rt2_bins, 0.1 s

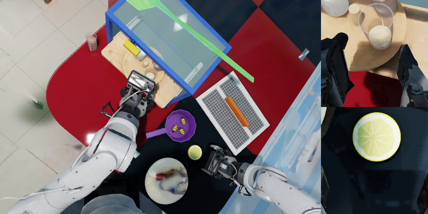R 173 -366 76, 24 48 -85, 89 -46 0, 92. L 436 -92 212, 78 -39 -48, -45 -89 0, 45. Camera 297 3 846, 10 -22 -97, -2 -97 22

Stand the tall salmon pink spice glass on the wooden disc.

0 128 128 128 128 128 128 61 145 149 119 130 128 123 154
